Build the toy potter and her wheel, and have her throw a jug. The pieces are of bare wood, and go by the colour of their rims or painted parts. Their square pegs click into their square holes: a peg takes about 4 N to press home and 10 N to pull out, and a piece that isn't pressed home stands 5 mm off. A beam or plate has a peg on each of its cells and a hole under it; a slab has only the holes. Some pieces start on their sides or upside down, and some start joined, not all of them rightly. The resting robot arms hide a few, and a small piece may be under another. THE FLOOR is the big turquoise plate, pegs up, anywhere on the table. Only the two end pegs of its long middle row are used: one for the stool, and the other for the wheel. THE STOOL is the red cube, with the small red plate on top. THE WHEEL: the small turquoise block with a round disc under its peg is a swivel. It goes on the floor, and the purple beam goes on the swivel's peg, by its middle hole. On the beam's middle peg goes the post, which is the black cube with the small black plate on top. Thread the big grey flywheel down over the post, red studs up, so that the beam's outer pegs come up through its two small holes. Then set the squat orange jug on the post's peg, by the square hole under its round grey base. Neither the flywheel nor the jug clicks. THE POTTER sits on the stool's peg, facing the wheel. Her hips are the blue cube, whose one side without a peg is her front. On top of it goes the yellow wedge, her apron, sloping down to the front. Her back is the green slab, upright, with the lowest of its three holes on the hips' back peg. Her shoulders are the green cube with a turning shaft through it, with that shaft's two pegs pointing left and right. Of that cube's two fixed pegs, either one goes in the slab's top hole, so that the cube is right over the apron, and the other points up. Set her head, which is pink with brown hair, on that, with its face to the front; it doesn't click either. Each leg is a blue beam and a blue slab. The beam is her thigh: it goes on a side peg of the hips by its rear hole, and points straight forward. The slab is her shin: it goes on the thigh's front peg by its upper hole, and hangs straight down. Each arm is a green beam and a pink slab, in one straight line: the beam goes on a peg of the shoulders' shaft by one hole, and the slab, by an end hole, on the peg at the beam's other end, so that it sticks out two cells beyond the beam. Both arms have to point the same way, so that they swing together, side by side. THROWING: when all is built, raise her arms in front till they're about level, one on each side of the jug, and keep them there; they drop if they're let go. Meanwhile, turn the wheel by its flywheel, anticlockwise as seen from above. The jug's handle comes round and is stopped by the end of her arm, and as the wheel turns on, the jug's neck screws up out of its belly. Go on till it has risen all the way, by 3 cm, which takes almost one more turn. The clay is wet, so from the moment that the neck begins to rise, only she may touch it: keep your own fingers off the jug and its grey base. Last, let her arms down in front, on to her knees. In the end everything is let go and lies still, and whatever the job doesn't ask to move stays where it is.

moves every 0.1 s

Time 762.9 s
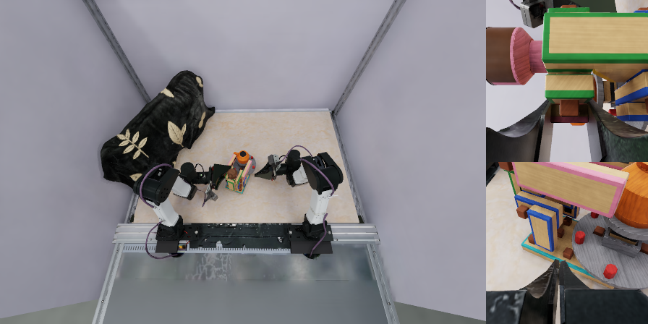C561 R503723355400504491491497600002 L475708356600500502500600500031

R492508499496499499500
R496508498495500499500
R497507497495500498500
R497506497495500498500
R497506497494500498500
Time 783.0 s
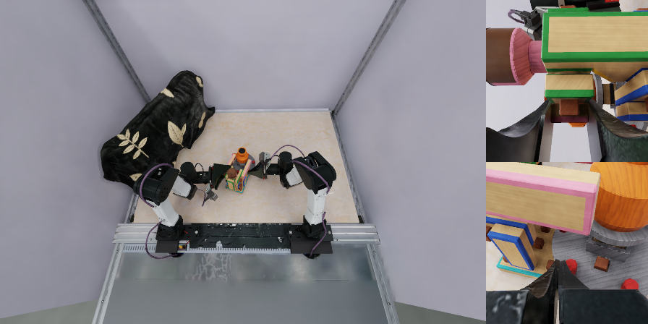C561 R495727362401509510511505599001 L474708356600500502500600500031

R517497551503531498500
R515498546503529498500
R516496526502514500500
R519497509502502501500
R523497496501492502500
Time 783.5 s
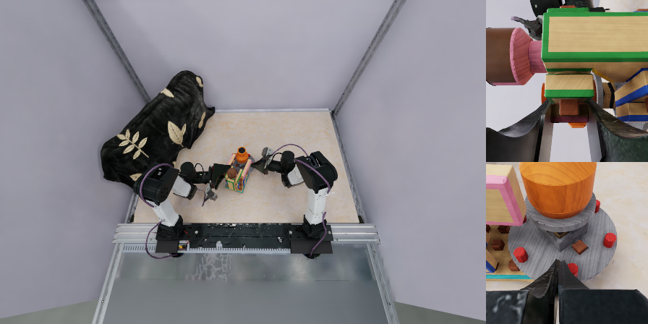C561 R500727372405511530530503595001 L474708356600500502500600500031

R525498486501485503500
R515499471501477503500
R506500459501471503500
R494501452501470503500
R486501449500470503500
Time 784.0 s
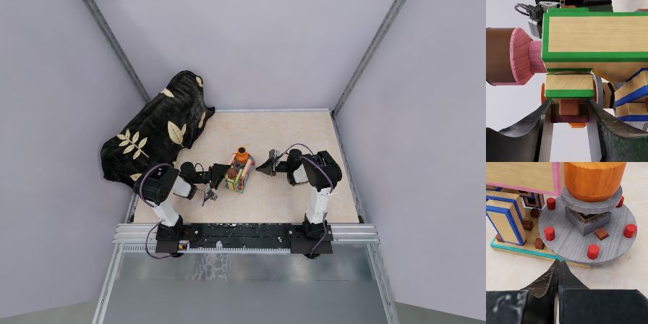C561 R505726363400506507507502600001 L474708356600500502500600500031

R485501462501478503500
R486501472500485501500
R493502485500492501500
R497502493500496500500
R500501496
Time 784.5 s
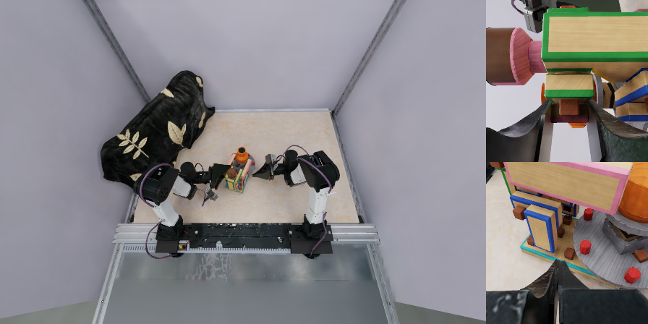C561 R501725356400504492492501600001 L474708356600500502500600500031

R500502497
R500502497
R500501498
R500501498
R500501498
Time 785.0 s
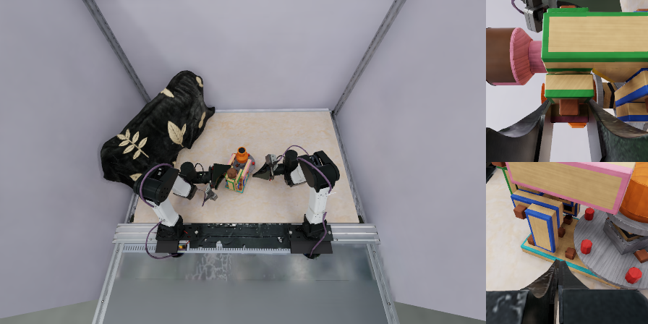C561 R501725355400504491491501600001 L474708356600500502500600500031

R500501498
hold
hold
hold
hold
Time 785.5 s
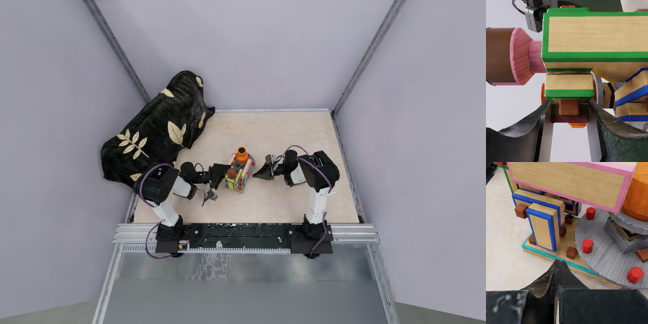C561 R501726355401504491491502600001 L474708356600500502500600500031

R496500502500501500500
R493499505500503499500
R485499509501506498500
R478500514500510498500
R476500515500512497500
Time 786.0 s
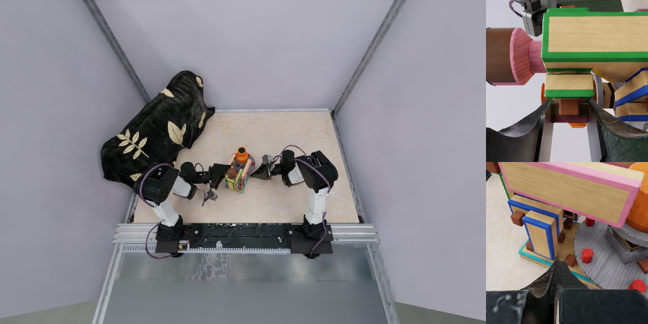C561 R496726355400506492492501600001 L474708356600500502500600500031

R478500516499514497500
R487501519499514498500
R495500522499515498500
R505498529500517499500
R511498534500519499500
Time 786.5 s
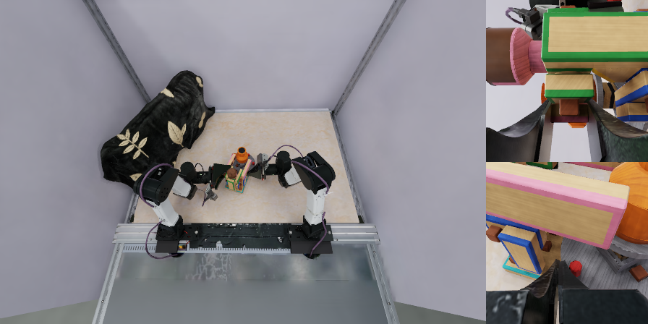C561 R492727359400509503503502600001 L474708356600500502500600500031

R515497535501519500500
R517497535501519500500
R520496531502515501500
R523496528503512501500
R527497518504505502500
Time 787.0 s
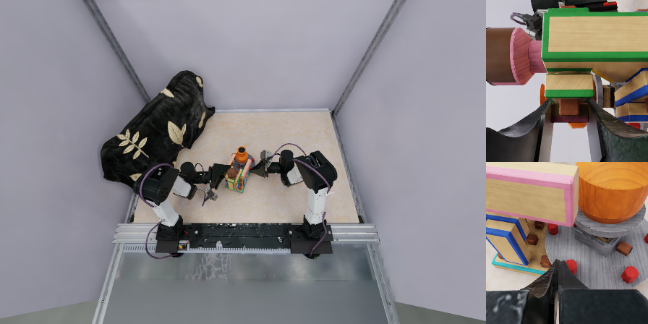C561 R496727363401509509510506599001 L474708356600500502500600500031

R527497504504497503500
R518497497504494502500
R509498486503489503500
R502500481502487502500
R499501478501486502500
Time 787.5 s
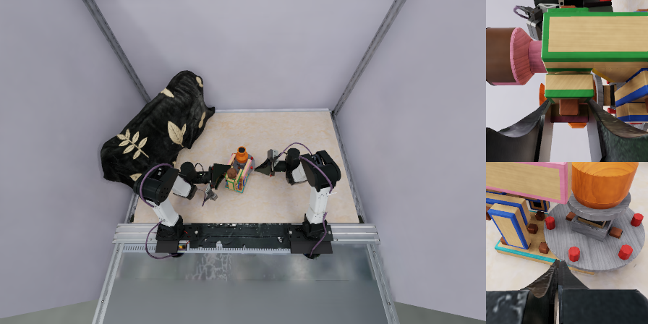C561 R503725364400506506506503600001 L474708356600500502500600500031

R499502481501488502500
R498501485500491501500
R496502487500493501500
R494502489500494501500
R493501490501495501500
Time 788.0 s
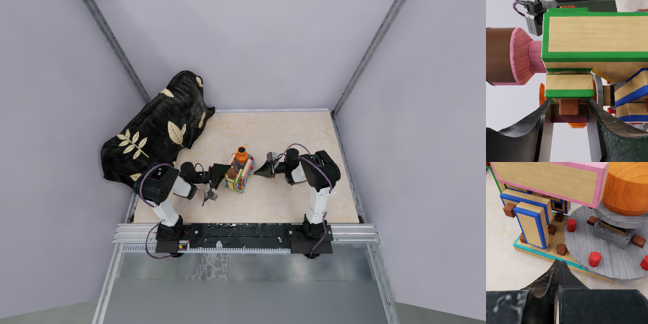C561 R502725358400504494494502600001 L474708356600500502500600500031

R493502491501496500500
R495501494501497500500
R497501495
R498501497
R499500498
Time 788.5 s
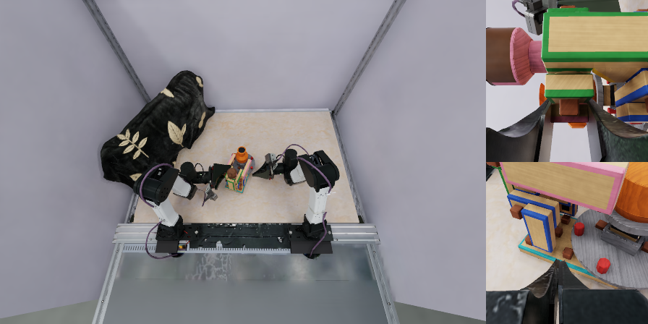C561 R500726356401504491491501600001 L474708356600500502500600500031

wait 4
R499500506500503500500
R498500513500508499500
R494500521500513498500
R489501527500518497500
R484501524499518497500
R480500521500517497500
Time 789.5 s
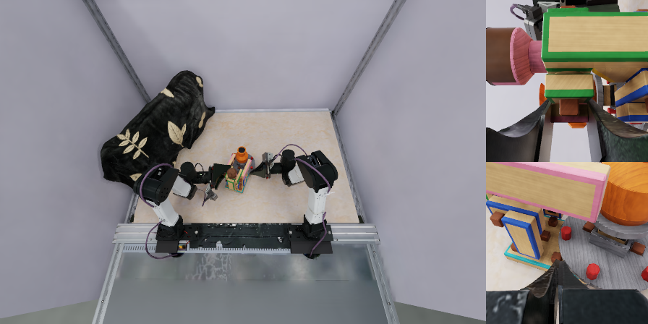C561 R497726360400507501501502600001 L474708356600500502500600500031

R487499520500515498500
R494498520500514499500
R505497528501516500500
R511496534501519500500
R513496539501522500500
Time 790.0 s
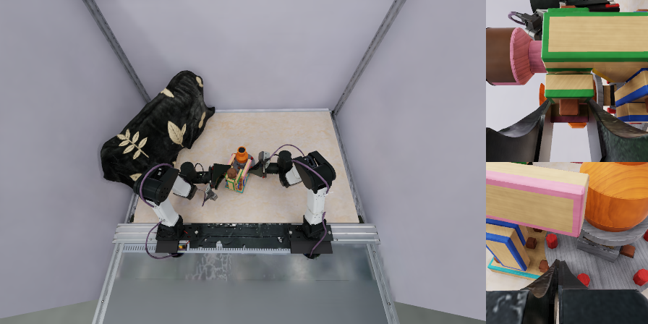C561 R494727364401510512512502599001 L474708356600500502500600500031

R514496542501525500500
R514496536501521500500
R514496529501516501500
R520496516501506501500
R526496506501498502500
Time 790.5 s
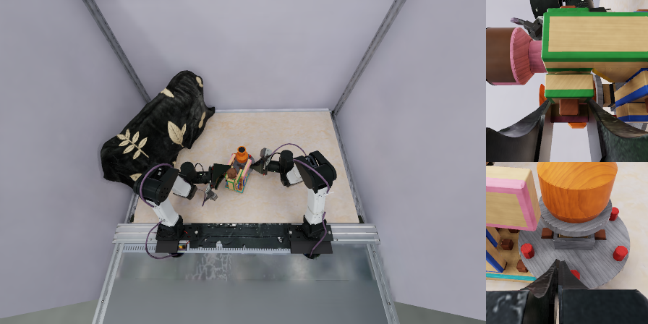C561 R497727369403511523524503597001 L474708356600500502500600500031

R526497494501490503500
R523497482501483504500
R511498473502480503500
R502499470501480503500
R497501471501482502500
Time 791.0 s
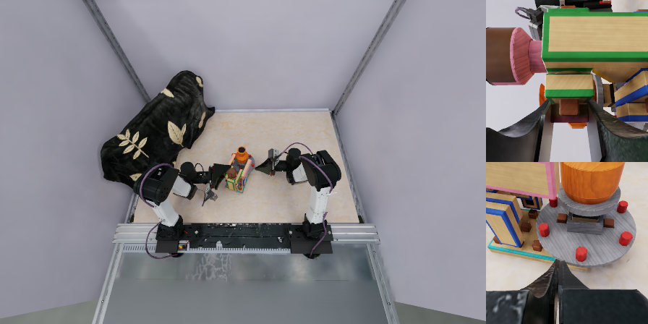C561 R504726365400506508508503600001 L474708356600500502500600500031

R496500476500485502500
R496501481500489502500
R495501486500492501500
R495501490501494501500
R494501491501495501500
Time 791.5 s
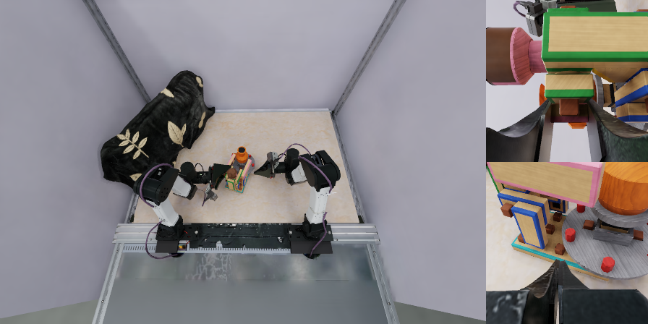C561 R502725359400504495495502600001 L474708356600500502500600500031

R494502492500495500500
R494502493500496500500
R496502495
R498501497
hold
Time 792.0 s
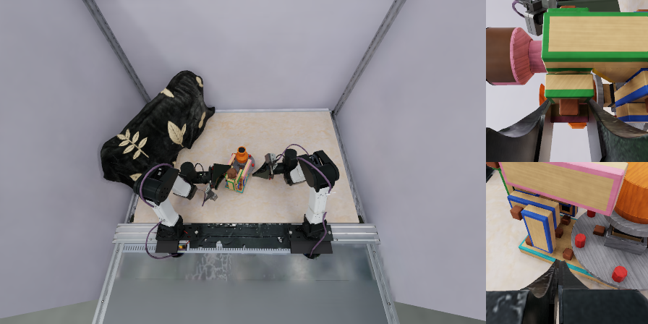C561 R500725356401504491491502600001 L474708356600500502500600500031

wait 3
R503502496498499500500
R507502493496499499500
R514496494494502497500
R521490496493506496500
R527472505494515494540
R531462514495523493540
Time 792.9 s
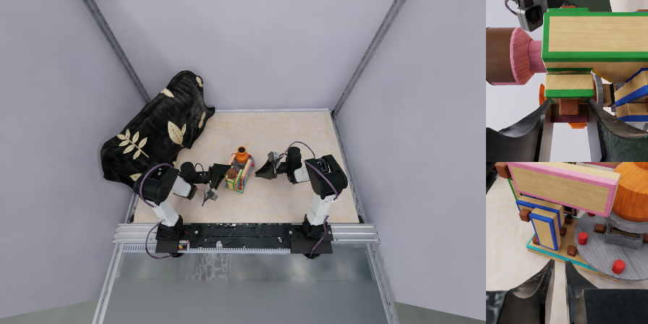C561 R505719356400507495496505600026 L474708356600500502500600500031

R533453521494531492540
R534448526494537493540
R531451525493535495540
R527457522494532498528
R519474517494522499508
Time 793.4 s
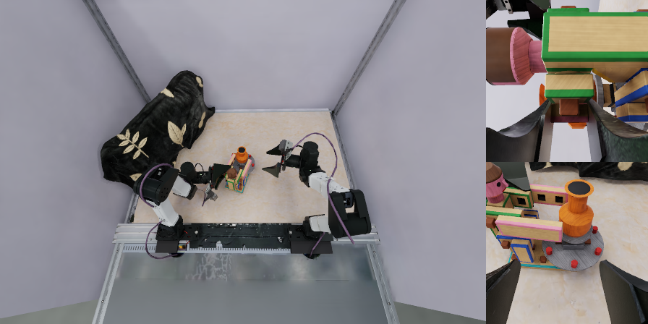C561 R514696362405510528528498596085 L474708356600500502500600500031

R513484514496515500500
R509492513497509500500
R507495511497507501500
R507495510499506501500
R506494510499506501500
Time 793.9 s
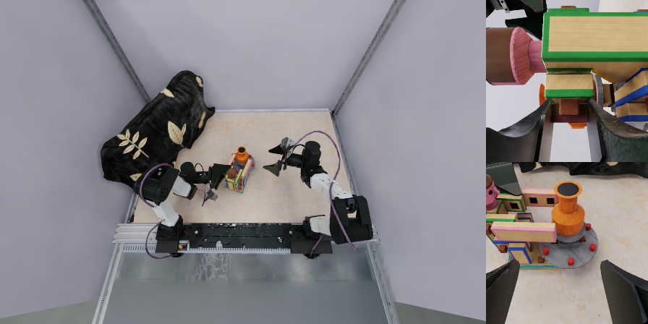C561 R516695363406511533534502594086 L474708356600500502500600500031

R506494510500505500500
R506494509501505500500
R506494509501505500500
R505494509501505500500
R505494509501505500500
R505493509501505500500
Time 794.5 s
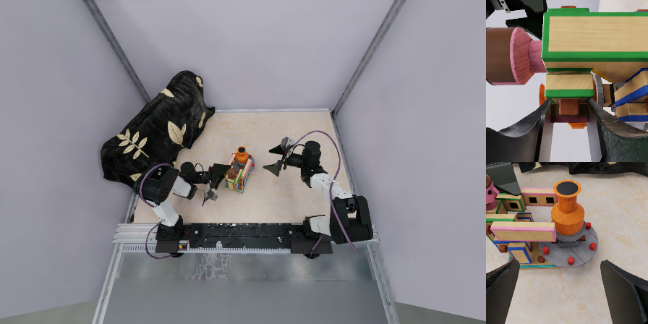C561 R516695363407512534534503594086 L474708356600500502500600500031

R506493509501505500500
R506493509502505500500
R506493510502505501500
R505492509502505501500
R505492509502505501500
R505492509502505500500
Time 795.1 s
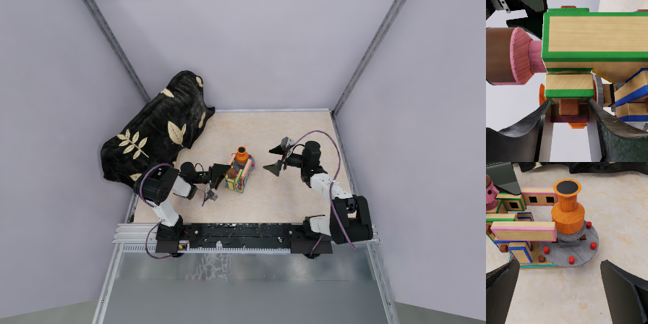C561 R516695363407512534534504594086 L474708356600500502500600500031

R505492509502505500500
R505492510503505500500
R506492510503505500500
R506492509502505500500
R505492509502505501500
R505492509502504501500
R505492509503504500500
R505492509503504500500
R505492509503504500500
R505492509503504500500 L500504500496500501490
R505492509503504500500 L500508499493500502490
R505492509503504500500 L499510499489500504490
R505492509503504500500 L498512499485500506490
R505492509503504500500 L498512498482500507490
R504493508502504500500 L498512498482500507490
R503495506502503500500 L498512498482500506490
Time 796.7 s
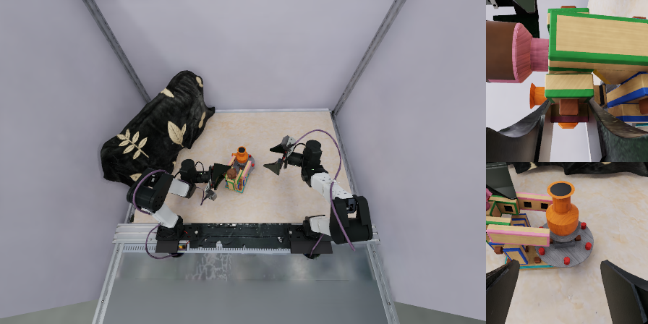C561 R517694365408512536537502593086 L474709356600505501495599488031

R502496503 L498512499483500506490
R501497502 L498511498483499506490
R501497502 L497511498483499506490
R501497501 L497511497483499506490
R500497501 L497510497484499507490
